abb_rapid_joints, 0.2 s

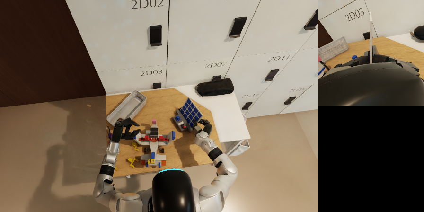R joints -37 -44 49 19 92 12 -61, 407 -182 96, 86 48 -16, 40 -84 -36, 2, tips -27 80 126, -25 88 122, -56 43 54. L joints -21 45 -25 15 -32 -39 3, 320 108 261, 7 -100 1, 70 6 71, 16, tips 6 72 129, 2 93 130, 43 42 58. Camera -32 39 1115, 47 -3 -88, -7 -100 0
T_ROB_R: MoveAbsJ [-37.2,-43.9,48.9,19.1,91.8,12.0,-61.4], vmax, fine, tool0;
T_ROB_R: g_MoveTo 2.2;
T_ROB_R: Set_thumb [-27.0,79.5,126.5];
T_ROB_R: Set_index [-24.6,87.7,121.6];
T_ROB_R: Set_middle [-56.1,42.6,53.6];
T_ROB_L: MoveAbsJ [-21.2,44.9,-24.9,14.9,-31.9,-39.0,2.7], vmax, fine, tool0;
T_ROB_L: g_MoveTo 16.3;
T_ROB_L: Set_thumb [6.1,72.1,128.6];
T_ROB_L: Set_index [2.3,93.2,130.2];
T_ROB_L: Set_middle [43.2,41.5,58.3];

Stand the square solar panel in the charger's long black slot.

T_ROB_R: MoveAbsJ [-36.6,-42.6,49.4,20.6,90.8,10.8,-60.4], vmax, fine, tool0;
T_ROB_R: g_MoveTo 0.0;
T_ROB_R: Set_index [-24.7,87.8,121.7];
T_ROB_L: g_MoveTo 22.7;
T_ROB_L: Set_thumb [6.0,72.7,128.4];
T_ROB_L: Set_index [2.1,92.4,130.0];
